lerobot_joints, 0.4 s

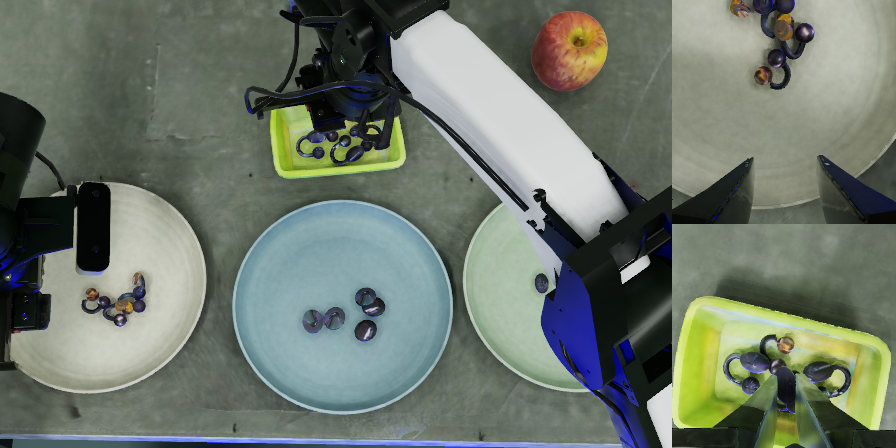R joints 36 138 127 -66 -1 19, 425 5 56, 16 13 -98, 30 -95 -8, 8. L joints -10 84 59 -63 -1 74, 242 262 76, -1 1 -100, -100 -9 1, 31. Camera 26 6 866, 34 0 -94, 3 -100 1
{"right_j1.pos": 36.4, "right_j2.pos": 138.0, "right_j3.pos": 127.5, "right_j4.pos": -65.8, "right_j5.pos": -0.6, "right_j6.pos": 18.9, "right_grip.pos": 9, "left_j1.pos": -10.4, "left_j2.pos": 84.3, "left_j3.pos": 58.6, "left_j4.pos": -63.0, "left_j5.pos": -1.1, "left_j6.pos": 74.4, "left_grip.pos": 35}

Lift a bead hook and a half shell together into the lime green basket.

{"right_j1.pos": 36.6, "right_j2.pos": 140.6, "right_j3.pos": 125.7, "right_j4.pos": -62.3, "right_j5.pos": 0.0, "right_j6.pos": 19.4, "right_grip.pos": 26, "left_j1.pos": -10.2, "left_j2.pos": 83.7, "left_j3.pos": 58.3, "left_j4.pos": -63.1, "left_j5.pos": -1.1, "left_j6.pos": 75.8, "left_grip.pos": 33}
